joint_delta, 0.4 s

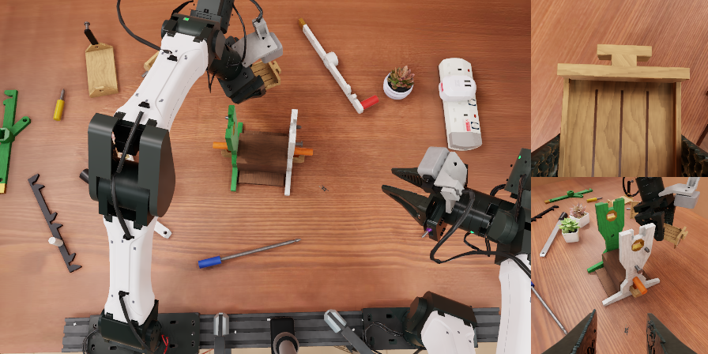R joints -21 53 46 -58 -64 -64, 214 -173 237, 50 76 -40, 84 -55 1, 29. L joints -17 133 113 -53 22 46, 482 43 81, 16 -44 -88, -91 -41 5, 61. Camera 27 19 880, 30 0 -95, -3 -100 -1

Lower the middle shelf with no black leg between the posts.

L480436645280536605459
